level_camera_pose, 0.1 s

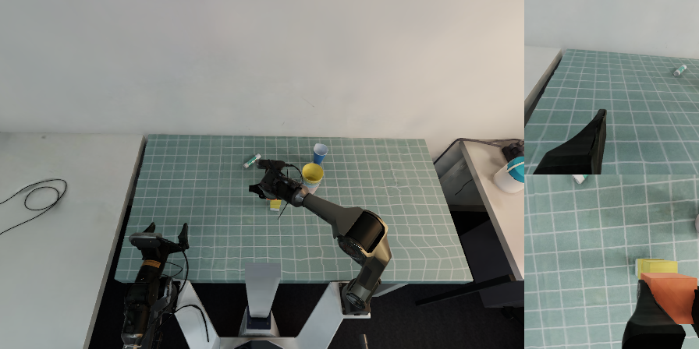R 35 879 444, 3 95 32, 100 -1 -7, 28. L -287 870 319, 10 32 94, 99 -11 -7, 100. Camera 1022, 0 86 51, 100 0 0
R509720361503595532600499493028 L428717330510532594599489493100

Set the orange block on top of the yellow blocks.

R510719359503594533600499493018
